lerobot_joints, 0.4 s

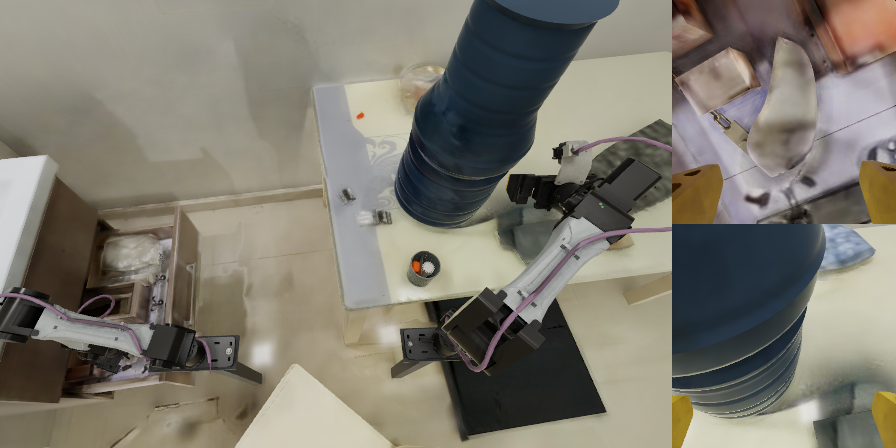R joints -51 69 75 -51 -41 -32, 276 -478 695, 85 -1 -53, -1 -100 0, 94. L joints 81 149 46 29 0 9, 51 622 153, 4 27 -96, 95 -31 -4, 71. Camera -139 -33 1286, 48 -2 -88, -4 -100 0
{"right_j1.pos": -50.6, "right_j2.pos": 69.0, "right_j3.pos": 75.4, "right_j4.pos": -50.7, "right_j5.pos": -40.7, "right_j6.pos": -32.4, "right_grip.pos": 100, "left_j1.pos": 80.6, "left_j2.pos": 149.4, "left_j3.pos": 46.3, "left_j4.pos": 29.0, "left_j5.pos": 0.0, "left_j6.pos": 9.0, "left_grip.pos": 75}

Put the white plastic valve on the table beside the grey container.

{"right_j1.pos": -50.6, "right_j2.pos": 69.0, "right_j3.pos": 75.4, "right_j4.pos": -50.7, "right_j5.pos": -40.7, "right_j6.pos": -32.4, "right_grip.pos": 100, "left_j1.pos": 81.3, "left_j2.pos": 160.2, "left_j3.pos": 54.7, "left_j4.pos": 29.5, "left_j5.pos": -1.1, "left_j6.pos": 7.1, "left_grip.pos": 74}
